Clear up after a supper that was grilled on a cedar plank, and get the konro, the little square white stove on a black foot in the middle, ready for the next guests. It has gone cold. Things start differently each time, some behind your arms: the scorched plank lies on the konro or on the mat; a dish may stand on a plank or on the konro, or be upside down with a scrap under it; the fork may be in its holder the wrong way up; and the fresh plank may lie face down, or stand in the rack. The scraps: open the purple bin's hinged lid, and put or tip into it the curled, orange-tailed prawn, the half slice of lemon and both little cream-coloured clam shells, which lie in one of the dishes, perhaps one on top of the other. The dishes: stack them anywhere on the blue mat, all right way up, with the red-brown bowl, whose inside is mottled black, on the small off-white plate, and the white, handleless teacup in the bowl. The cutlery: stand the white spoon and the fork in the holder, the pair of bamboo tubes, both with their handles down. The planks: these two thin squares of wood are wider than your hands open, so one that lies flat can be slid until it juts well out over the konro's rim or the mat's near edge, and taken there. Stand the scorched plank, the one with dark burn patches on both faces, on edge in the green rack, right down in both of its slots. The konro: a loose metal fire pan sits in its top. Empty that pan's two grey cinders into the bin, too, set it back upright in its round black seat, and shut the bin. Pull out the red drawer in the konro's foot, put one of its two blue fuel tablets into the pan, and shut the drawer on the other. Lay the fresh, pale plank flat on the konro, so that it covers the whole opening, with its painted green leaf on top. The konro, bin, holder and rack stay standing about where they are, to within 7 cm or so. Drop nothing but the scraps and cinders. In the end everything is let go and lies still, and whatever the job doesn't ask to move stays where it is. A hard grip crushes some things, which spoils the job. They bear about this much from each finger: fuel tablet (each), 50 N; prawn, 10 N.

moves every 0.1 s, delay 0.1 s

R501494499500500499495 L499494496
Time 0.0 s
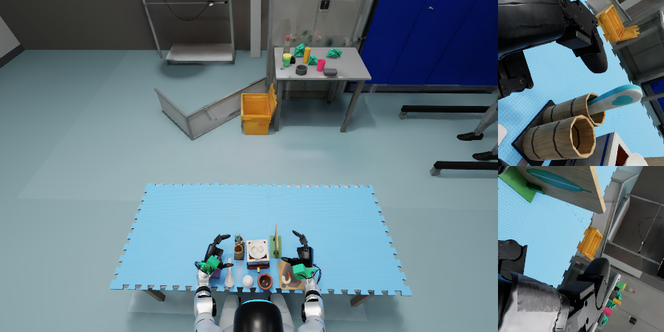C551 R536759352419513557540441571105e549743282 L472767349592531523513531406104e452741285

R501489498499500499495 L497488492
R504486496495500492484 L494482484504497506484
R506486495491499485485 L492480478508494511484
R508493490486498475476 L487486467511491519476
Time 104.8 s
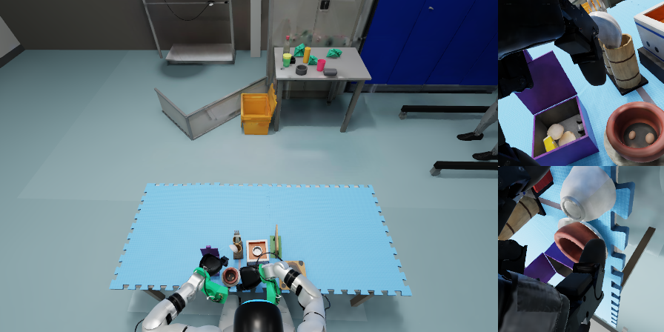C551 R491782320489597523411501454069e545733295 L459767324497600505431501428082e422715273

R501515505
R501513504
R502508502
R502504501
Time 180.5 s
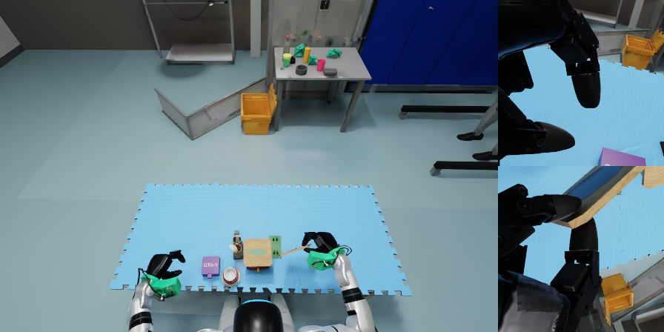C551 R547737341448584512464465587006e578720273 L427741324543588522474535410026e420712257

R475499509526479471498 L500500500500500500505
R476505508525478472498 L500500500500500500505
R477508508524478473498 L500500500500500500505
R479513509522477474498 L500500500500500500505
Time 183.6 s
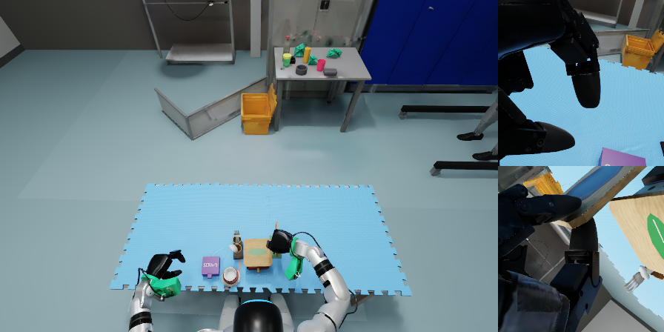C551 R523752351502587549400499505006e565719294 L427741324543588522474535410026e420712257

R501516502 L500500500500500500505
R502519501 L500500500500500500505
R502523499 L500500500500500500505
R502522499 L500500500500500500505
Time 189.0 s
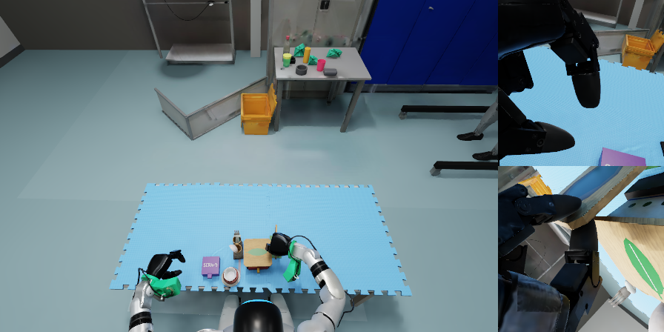C551 R523761352502587549400500504006e563722295 L427741324543588522474535410027e420712257

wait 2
R500500500500499500531
R500500500500499500531
R500500500500500500522
R500500500500500500515
R500499500500500500511
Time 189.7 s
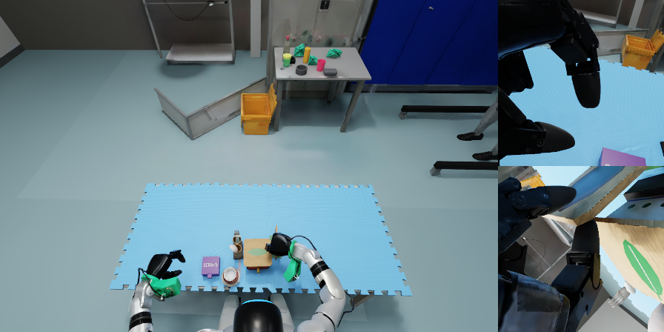C551 R523762352502587549400500504022e563722295 L427741324543588522474535410027e420712257

R500500500500500500508
R500500500500500500507
R500500500500500500506
R500500500500500500505
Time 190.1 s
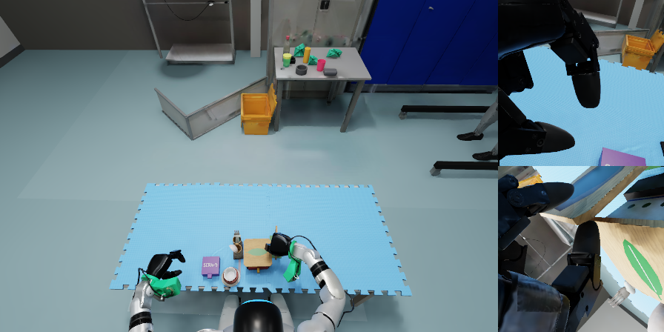C551 R523762352502587549400500504026e563722294 L427741324543588522474535410027e420712257

R500500500500500500505
R500491495500500500505
R500482490500500500505
R498476487499501503505
R496477488498502505505
R502479487494510512505
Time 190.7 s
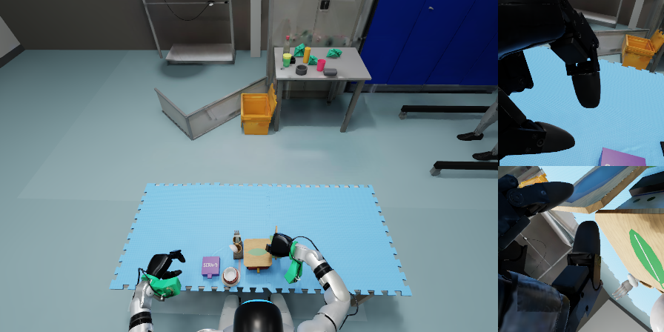C551 R524755348503587549400500505026e567721291 L427741324543588522474535410027e420712257

R508480485492518518505
R519481483490524523505
R526480483490526524505
R535482483491526523505
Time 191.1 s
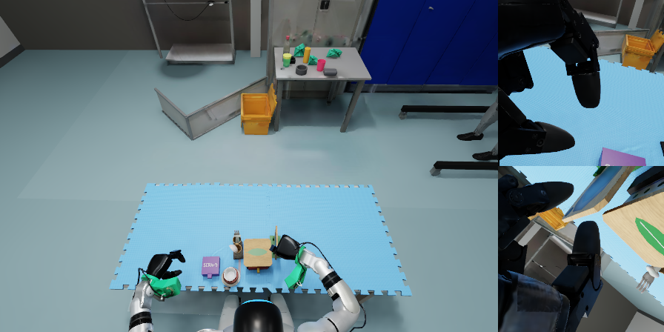C551 R531752341495593537407482532026e573721282 L427741324543588522474535410027e420712257

R539483483492525523500
R543484483492523522500
R544483483493522521500
R546483483493522520500
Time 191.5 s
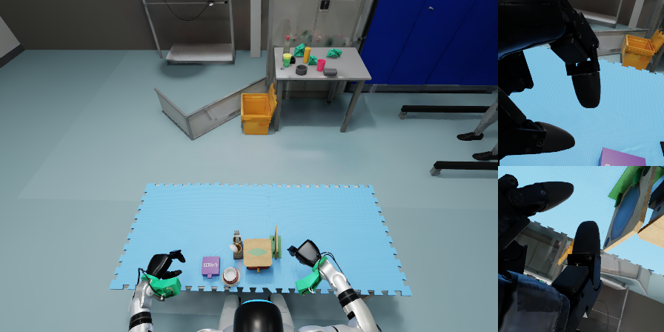C551 R547749333483595528427469561026e580717268 L427741324543588522474535410027e420712257

R547483483493522520500e507484467
R548481484493523520500e504485470
R549480484493523519500
R545480484493522517500
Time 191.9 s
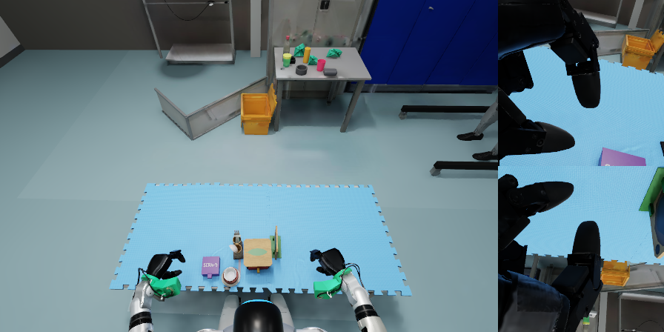C551 R564747325469592522456465583026e582712256 L427741324543588522474535410027e420712257

R541480485493520516500
R532482488496514512500
R525485491498509507500
R514491496500505503500
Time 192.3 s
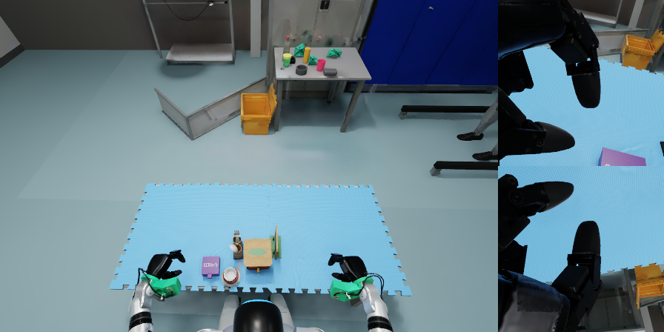C551 R575742320459589522477467592026e582708251 L427741324543588522474535410027e420712257

R508496498500503501500
R504499499
R504500498
R504500498
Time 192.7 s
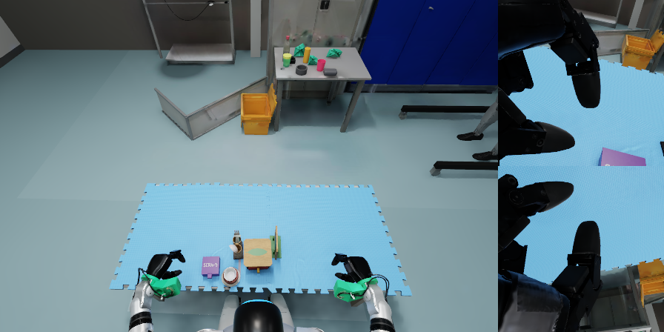C551 R576741320459588523479466592026e582708250 L427741324543588522474535410027e420712257

R504500498
R503500499
hold
hold
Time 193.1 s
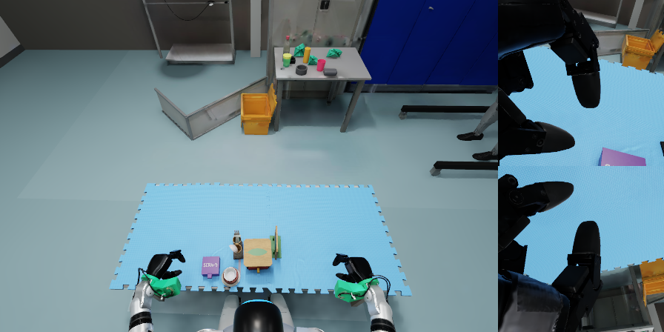C551 R577741320459588523480466592026e582707250 L427741324543588522474535410027e420712257

hold
hold
hold
hold
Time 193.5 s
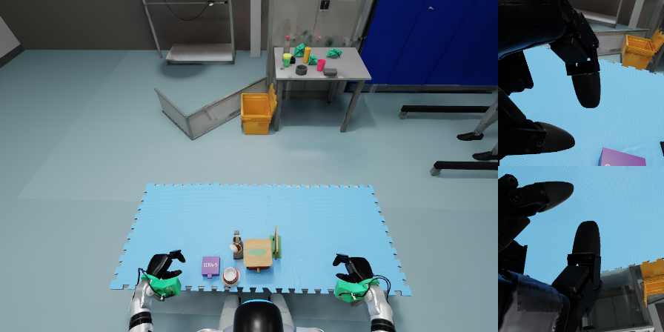C551 R577741320459588523480466592026e582707250 L427741324543588522474535410027e420712257

hold
hold
hold
hold
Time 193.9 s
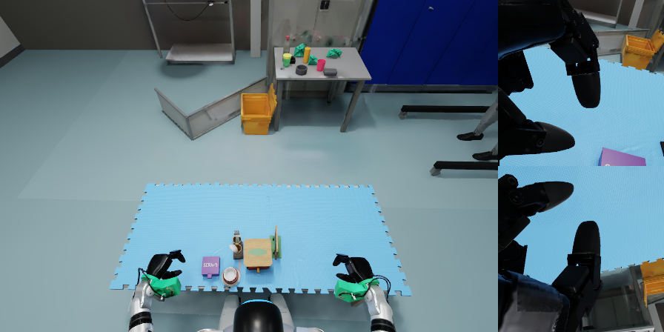C551 R577741320459588523480467592026e582707250 L427741324543588522474535410027e420712257

hold
hold
hold
hold
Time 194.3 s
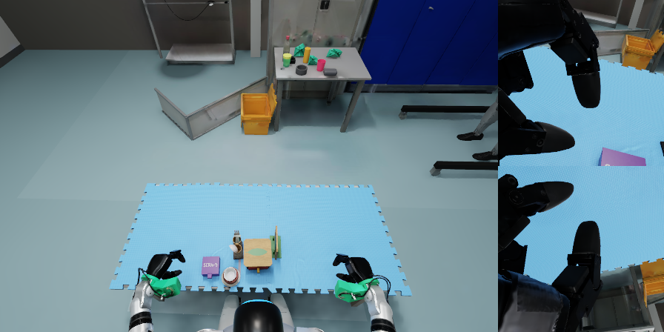C551 R577741320459588523480467592026e582707250 L427741324543588522474535410027e420712257

done
